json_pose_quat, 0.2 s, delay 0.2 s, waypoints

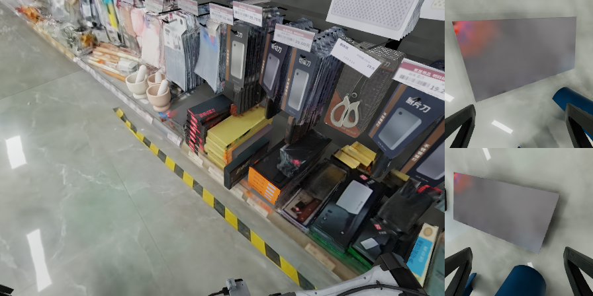R 0 -64 117, 14 40 -91, 18 -91 -37, 98. L -27 104 107, 13 -45 -89, -16 -89 43, 95. Camera -77 -56 886, 68 -4 -73, -8 -100 -2
{"right": {"position": [0.000, -0.064, 0.117], "rotation": [0.199, -0.973, -0.075, -0.087], "gripper": 0.098}, "left": {"position": [-0.027, 0.104, 0.107], "rotation": [0.226, 0.969, -0.063, 0.080], "gripper": 0.095}}

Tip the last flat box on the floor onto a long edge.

{"right": {"position": [-0.011, -0.062, 0.103], "rotation": [0.196, -0.974, -0.046, -0.099]}, "left": {"position": [-0.018, 0.121, 0.100], "rotation": [0.207, 0.973, -0.037, 0.100], "gripper": 0.096}}
